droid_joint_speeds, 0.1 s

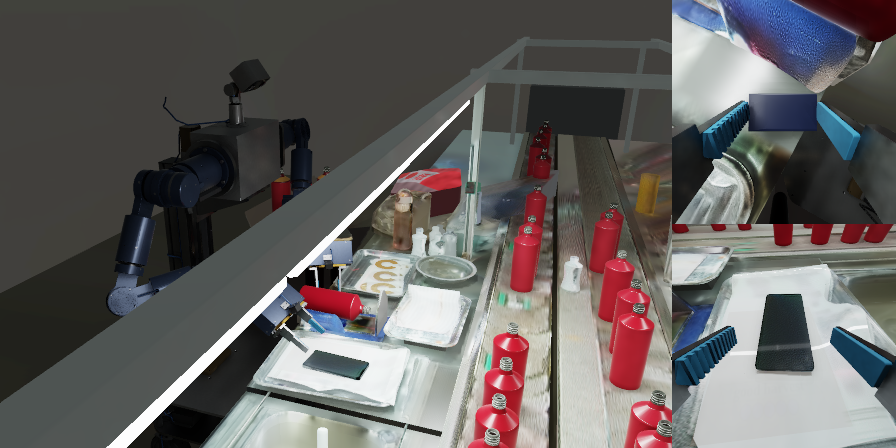R joints 91 -59 50 119 -22 -64 -119, 433 -436 74, 83 -5 -56, -7 -100 -2, 89. L joints -103 -122 157 -81 3 89 -9, 348 -90 31, 21 -40 -89, -88 -48 1, 63. Camera 950 -1677 881, -32 88 -34, 94 34 0

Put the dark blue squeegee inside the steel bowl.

[0.00, 0.00, 0.00, 0.00, 0.00, 0.00, 0.00, 0.04, -0.08, -0.01, -0.06, -0.12, -0.05, 0.15, 0.03, 0.47]
